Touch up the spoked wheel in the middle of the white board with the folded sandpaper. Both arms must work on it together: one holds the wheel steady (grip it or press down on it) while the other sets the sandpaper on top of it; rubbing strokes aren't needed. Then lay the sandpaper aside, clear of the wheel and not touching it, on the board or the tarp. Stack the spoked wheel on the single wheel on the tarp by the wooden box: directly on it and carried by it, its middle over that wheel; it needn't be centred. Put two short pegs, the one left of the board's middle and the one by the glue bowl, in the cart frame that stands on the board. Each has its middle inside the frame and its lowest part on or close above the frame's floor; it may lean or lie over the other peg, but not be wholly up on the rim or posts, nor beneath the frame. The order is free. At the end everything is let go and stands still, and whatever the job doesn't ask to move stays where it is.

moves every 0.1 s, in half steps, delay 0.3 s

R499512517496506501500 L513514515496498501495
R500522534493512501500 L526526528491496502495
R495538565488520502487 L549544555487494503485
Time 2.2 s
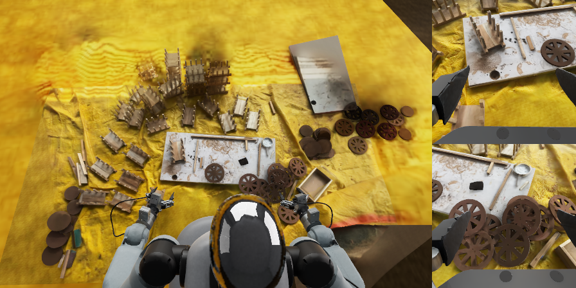C568 R595814317477558578596502527092e622722184 L434814319524561576595499470093e407726185

R494554583484528503487 L566560572483492501488
R490558603483532504480 L580568585480492501480
R488560607481532506487 L577572584480492504486
R489560611481532506482 L578572586480490504479
R491564610481534503488 L577574584479490502485
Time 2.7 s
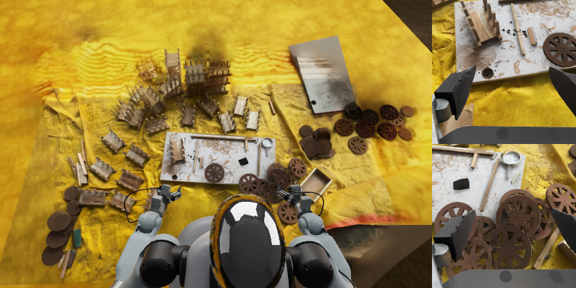C568 R595824329490567574599504509081e617737193 L444826330519570569597498476078e410741196

R491566607481534503482e439586641 L577576584479490502479e560578630
R488568607481534506487e446566650 L572576586478490505486e529552651
R498568606479532502482 L571576581478492505481
R491570604477532504488 L569576578478492505486
R492568599478532505484 L551560557483494504487e522506625
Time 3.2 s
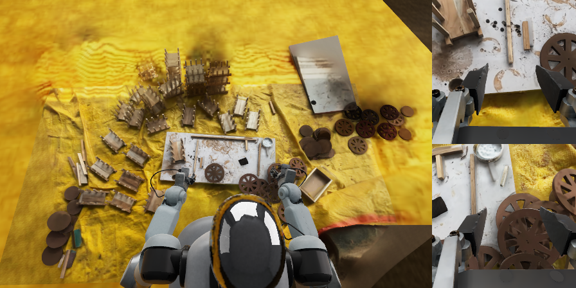C568 R593840355508579561597507478057e600764222 L463844351510583555599497485050e425764224

R494566592480530504489e453492661 L532542538488498505492e518500589
R499552567484524503489e485478628 L507524518493498504500
R505538546487516498493 L504510507
R504524517492508499500 Le485492513
R498510504 Le483492511
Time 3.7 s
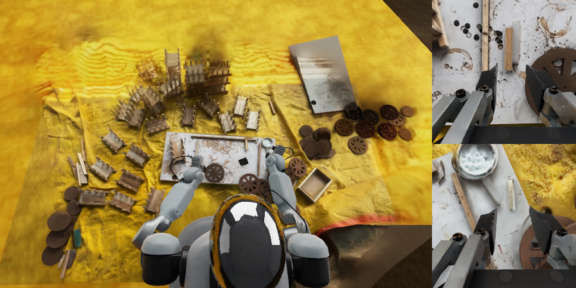C568 R591855379519588543588504452035e584771258 L476858366505590543600498491031e429768254

R503502497 L497496503
L498498501
hold
hold
hold
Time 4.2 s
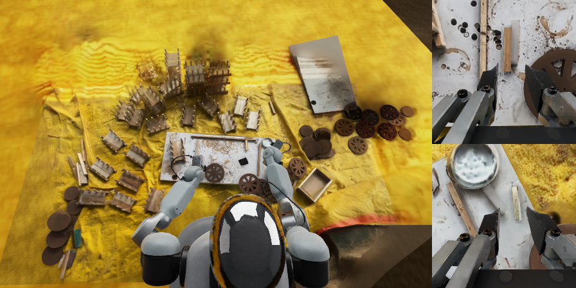C568 R591859383521590538585502448030e583768269 L476859366505591542600498492030e428768257

R506508495500492500500 L500512506
R508516491500486500500 L499524511
R515536490500482497500 L500540516e493490538
R513552497499480498500e556480513 L501552520500502500500e495488546
R515554503499488498500e546476532 L493548516
R522544513 L490540513
R508534512 L503528510
R502528509 L502520512e499492527
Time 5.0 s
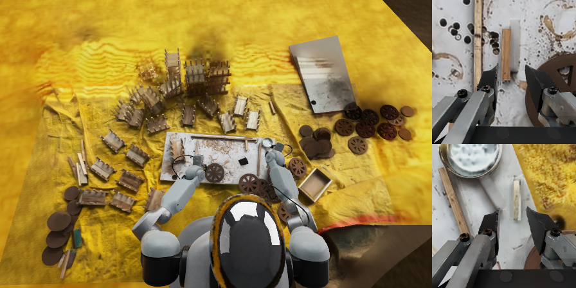C568 R593866383516590540591503458030e589766269 L476867370505590543600498491030e428766263

R502514506499500498491 L501510507500500500491e493490519
R500504503500500500491e506492510 L495502504501502502491
R497500503500500500493e510494505 L496500501501500502493
hold
hold
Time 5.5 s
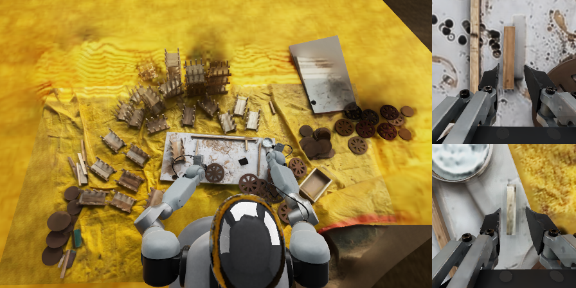C568 R595873385516590540591502459025e590764276 L477872371505590542600498491025e430765268

hold
hold
R500498500500500500480 L503500500500500500479
R500498500500500500480 L503500500500500500479
R498498501500500500487 L500500500500500500487
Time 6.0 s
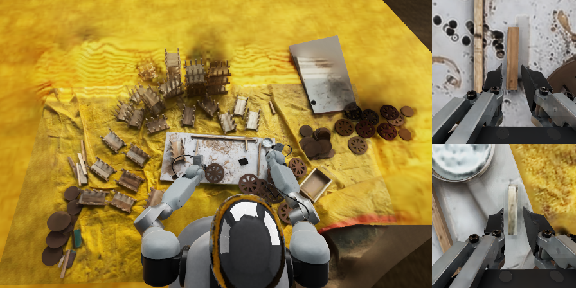C568 R595873385517590540591501459021e591763276 L476872372505590543600499491021e429765268

R500500500500500500493 L500498500500500500490e486490512
R500486500500498500492e521494498 L500480500500500500490e475486511
R500472500500498500492e530492493 L497460503500502500490
R501446504 L500430506
R495434504 L502408506
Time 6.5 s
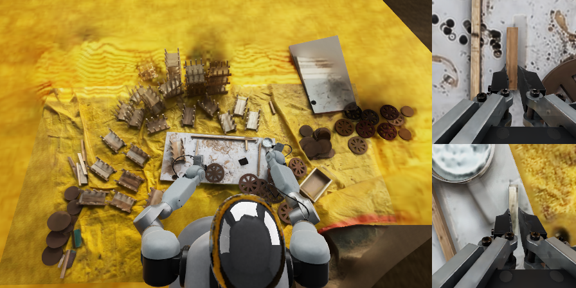C568 R595872385517590540591502459009e592763276 L476872371505590543600499491012e428764269

R493444504 L505420503
R498456504 L508440504e465476514
R497480500e523490499 L503474497e473480518
R499494498e518490503 L498488504
hold
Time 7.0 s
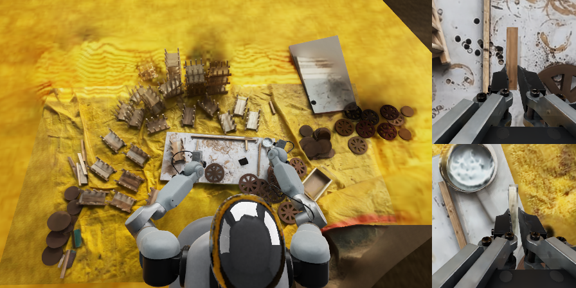C568 R595860385517590540591501459009e598762273 L476856372505590542600498491012e421762268

R500496503
R500496503
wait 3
R479500500501498502493 L480494514
R457500499500496503493 L464490525
R417502494501492504493 L431482545
R387504491502490506493 L410478558e452448543
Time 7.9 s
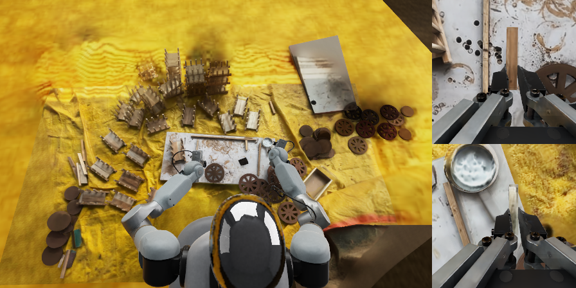C568 R595859385516590540591501460009e600761273 L476853372506590543600498490012e417758270

R369506488502488509493e480508504 L392474570501496502490e453442550
R368506489502488509493e479504510 L387474574500494503490
R373502492502486506493 L393488569498480501490
R367500492502486506493 L391494569500470500490
R364500492502486509493 L409514556500470500490e516486541
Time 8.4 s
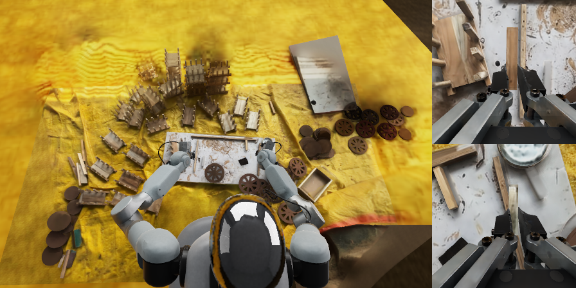C568 R572859384509590542594506466009e595763273 L457848385505590543600498491012e410750278

R367502492502488509493 L427530546500472500490e523488546
R371504494502488506493e461500525 L461558522498486501490
R372508491502488506493e461496531 L483578504
R391524492501490504493 L492582494
R403540490500494503493 L490576495
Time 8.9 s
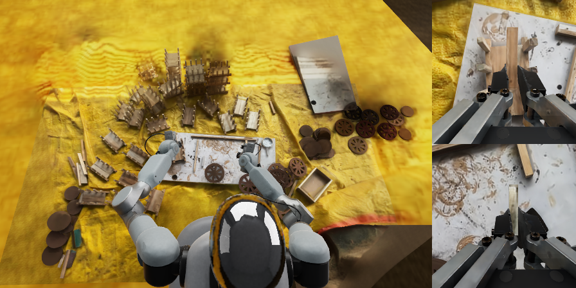C568 R540860382499589545596513476009e584765275 L436850400496590544599498513012e413746286

R425550492 L493552498
R435554492 L492536496
R468546496 L494516500
R492538496e482488523 L498506501
R507520499e500490518
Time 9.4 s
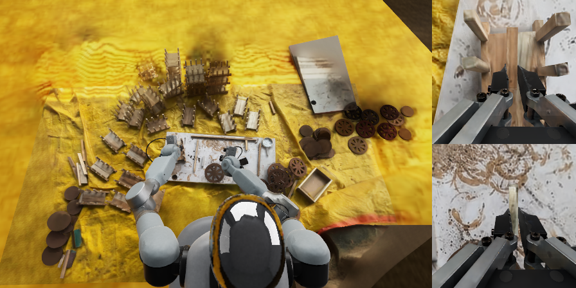C568 R515867380494589546597516482009e571765281 L435866400496590543599498513012e422749291

R506506500
L504502499
L504502499
hold
hold
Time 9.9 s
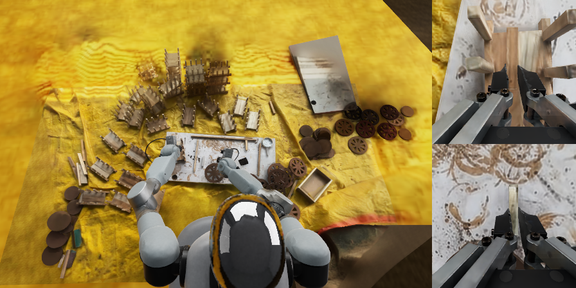C568 R512872380494589545597515482009e566763285 L434867400495590543599499514012e424750292

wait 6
R500500500500500500518 L499500498500498500514
R500500500500500500518 L499500498500498500512
R500500500500500500515 L499500498500500500509
R500498500500500500506
R504480502e525494508 L498474501
R508462501e541494508 L498450501
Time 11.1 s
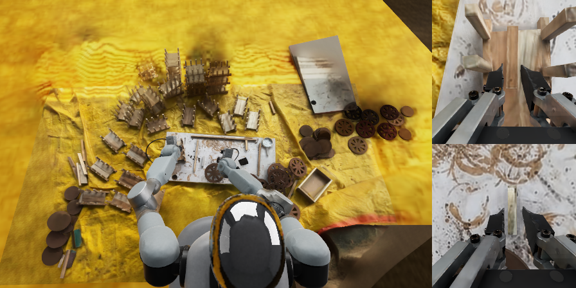C568 R512872380494589545597515482022e567763285 L435867400495590543599499514020e423750292

R522442505499506498500 L501414502
R528432500496514501500 L512394498
R537452497493530504512 L544414478
R552478493487542503512 L572446455e463490471
R558498488483548501518 L602480422e474502467
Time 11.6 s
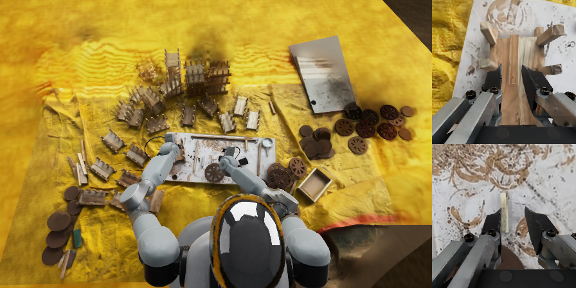C568 R516865380497590544596514478025e572762286 L434856399494591542599500514022e416748288

R559502489483550501512e489490517 L604486415
R561504488481552503517e492486525 L602504416509526495500
R569500494483550501512 L590516424516546491500
R563502494484548500515 L556530427518552493492
R558502491484546500510 L554532436519554492492
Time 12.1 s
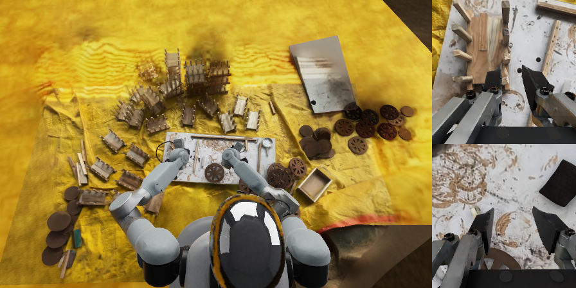C568 R528861377509595530580511441045e572762286 L453847385497589545599498511022e408747279

R540502492487534500510 L549534440521554490490
R533502496490524501506e508480528 L545538438519554492494
R515502496496512501500e515484521 L541540440520554493494
R515498503 L539540444520554493500
R507500499 L534540445519552494500
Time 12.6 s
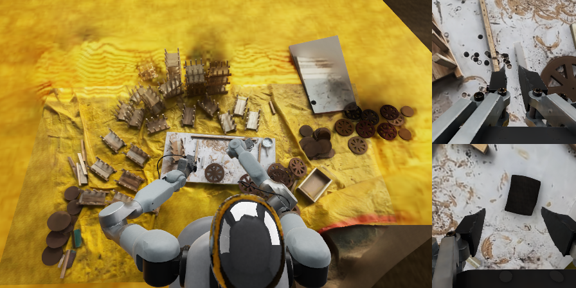C568 R541861375516598513553503415064e569759291 L470853368529579555592492463013e399744271

L533540449519550494500
L523530465515536496494e523522502
Re512488514 L510522481510524499494e520520499
Re512488514 L502510496504510499500
R507498505 L497504503
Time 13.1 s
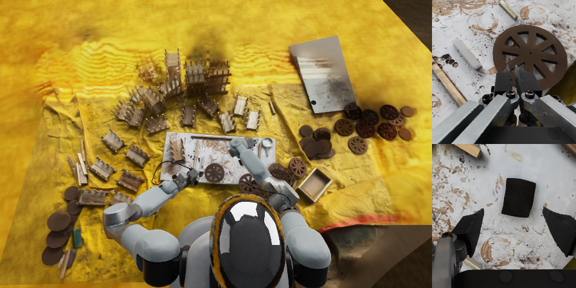C568 R543861375517598512550502413066e571757294 L482861353559566547564496423005e401746270

R501498504 L495500504
hold
hold
L497498503
L498498504
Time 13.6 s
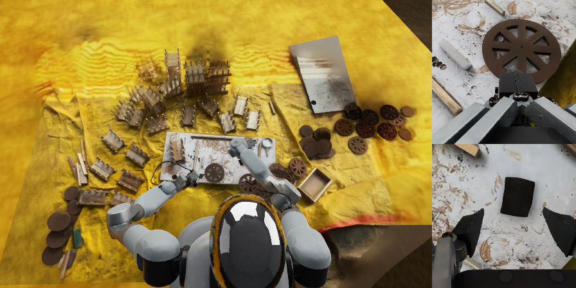C568 R543861375517598512550502413066e572756295 L483863351563564544558498419000e403748270

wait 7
R502506496500508500500
R503510495500518500500
R504522492498524501500
R507534489498528501500
R512546492499518498500
R513554497497506500500e468482521
R513544497e479478525
R520530499
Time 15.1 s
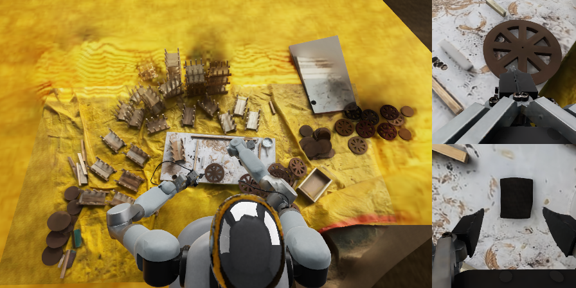C568 R543866375518598510536503407066e568755296 L483863352563564544558498419000e403748270

R514514498500500497494
R514502501500498494494
R504500502499500498488
R503500500500500500488
R504500499502500499488
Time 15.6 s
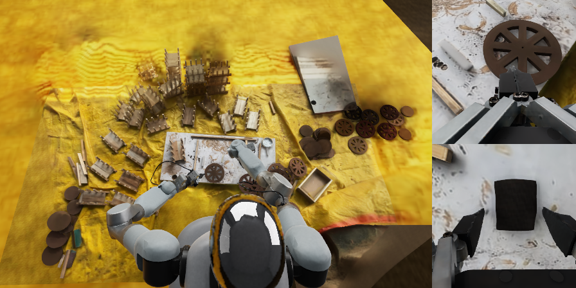C568 R545873374518598509534502406064e564751301 L483863352563564544558498419000e403748270

R502502496500500500488
R500504494497500500490
R502504496497500500493
R502502496500500500495
R502502496500500500495
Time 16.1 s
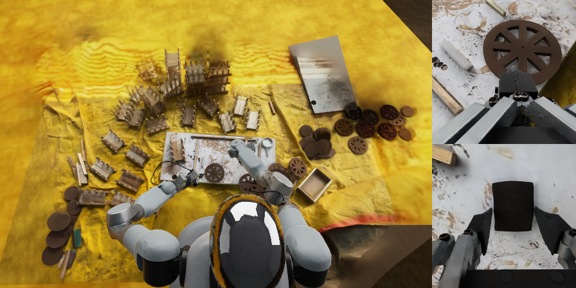C568 R545873375518598509534502406047e565750302 L483863352563564544558498419000e403748270

R502504496500500500495e498506494
R500504497500502500504
R496504493
R498504491
R499504493
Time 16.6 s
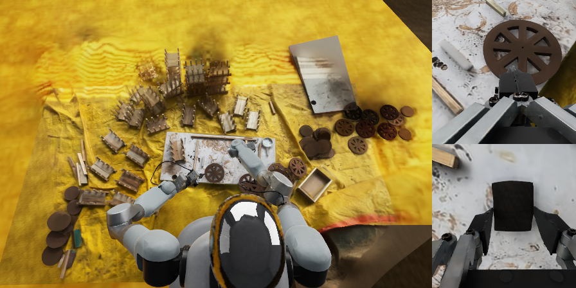C568 R546873376519598510535503406046e564750302 L483863352563564544558498419000e403748270

R500502494
R500502494
R500484494
R500466494
R499458498
R496458498
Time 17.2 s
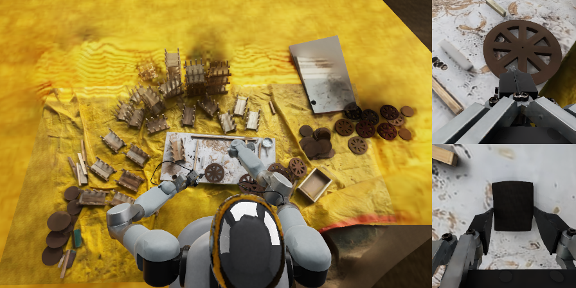C568 R545873375519598509534503406045e565751301 L483863352563564544558498419000e403748270

R495476497e525492505
R496492498e511492507
hold
hold
hold
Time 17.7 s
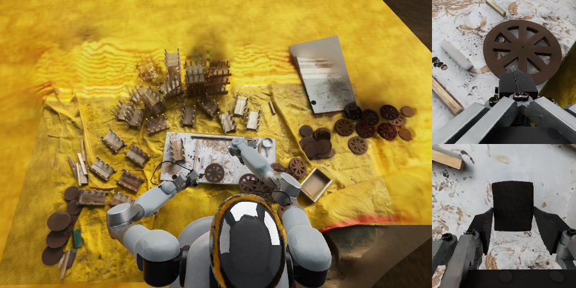C568 R545865374518598509533502406045e573751301 L483863352563564544558498419000e404748271

hold
R489500496502490499500 L507516505
R475500489502480499500 L513532510
R449502480505464496500 L515536508
R434504472505454493500 L509536508
R421504465506446495500 L500530503
R416502466506444495500 L500524500
